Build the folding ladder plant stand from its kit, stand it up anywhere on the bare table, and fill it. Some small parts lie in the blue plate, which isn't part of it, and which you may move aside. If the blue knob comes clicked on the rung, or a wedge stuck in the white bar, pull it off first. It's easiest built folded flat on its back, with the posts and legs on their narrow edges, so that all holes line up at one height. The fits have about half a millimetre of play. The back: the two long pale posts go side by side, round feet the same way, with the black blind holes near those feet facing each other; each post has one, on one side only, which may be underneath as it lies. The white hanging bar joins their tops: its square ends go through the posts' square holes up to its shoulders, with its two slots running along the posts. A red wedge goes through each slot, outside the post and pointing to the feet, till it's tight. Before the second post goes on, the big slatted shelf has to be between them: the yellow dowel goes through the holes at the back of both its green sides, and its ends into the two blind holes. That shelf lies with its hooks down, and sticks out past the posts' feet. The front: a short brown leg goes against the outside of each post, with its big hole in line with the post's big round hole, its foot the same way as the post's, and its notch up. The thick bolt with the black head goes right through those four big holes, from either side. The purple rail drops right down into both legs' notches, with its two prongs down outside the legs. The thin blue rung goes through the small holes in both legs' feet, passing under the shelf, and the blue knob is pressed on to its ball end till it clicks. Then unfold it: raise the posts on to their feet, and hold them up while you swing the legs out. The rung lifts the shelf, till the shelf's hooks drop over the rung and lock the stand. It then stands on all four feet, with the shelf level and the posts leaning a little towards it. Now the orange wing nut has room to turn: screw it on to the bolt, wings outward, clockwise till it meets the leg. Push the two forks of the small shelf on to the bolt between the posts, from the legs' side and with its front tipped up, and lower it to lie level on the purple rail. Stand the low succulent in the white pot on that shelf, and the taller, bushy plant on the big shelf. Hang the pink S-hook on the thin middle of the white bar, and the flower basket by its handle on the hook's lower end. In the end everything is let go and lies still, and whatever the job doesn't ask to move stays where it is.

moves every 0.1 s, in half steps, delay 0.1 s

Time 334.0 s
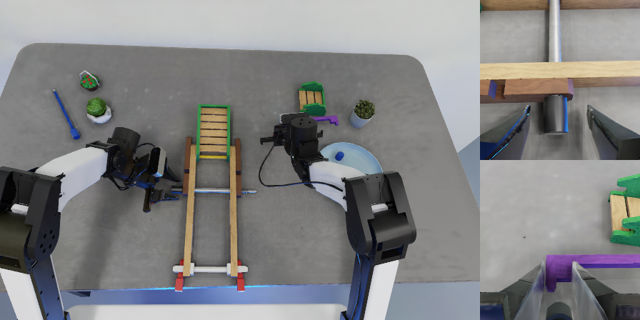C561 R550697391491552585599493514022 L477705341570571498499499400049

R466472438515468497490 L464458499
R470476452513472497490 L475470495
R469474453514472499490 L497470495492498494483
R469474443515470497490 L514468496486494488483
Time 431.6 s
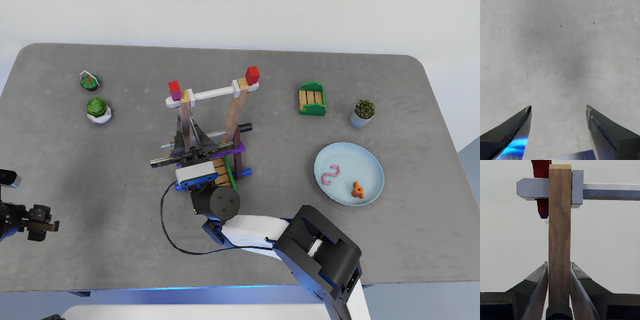C561 R485635353474455585596499528016 L418662306508591540599499485047

R481532513479494488490
R481530513479494488490
R481532513479494488490
R481532513481496489490
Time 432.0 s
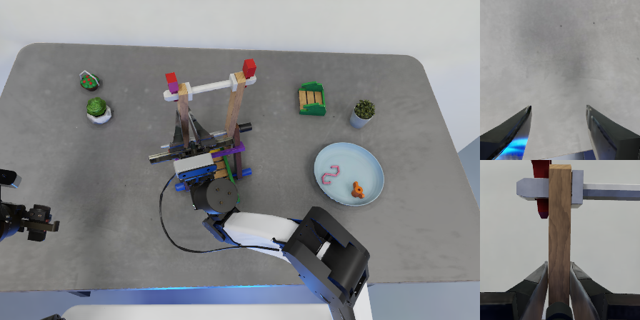C561 R484635355473461588596498529016 L418662306508591540599499485047

R483530511481496489490
R483530511482494487490
R484530510482494487490
R485530506485496490490
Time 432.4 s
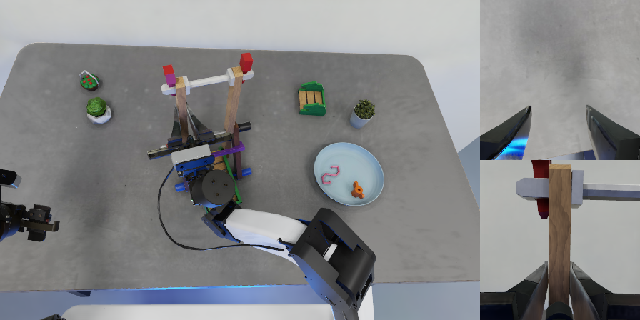C561 R483635358472468591596498529016 L418662306508591540599499485047

R486530501489496491490
R487530500491496492490
R487530497491494492490
R487528497491494492490
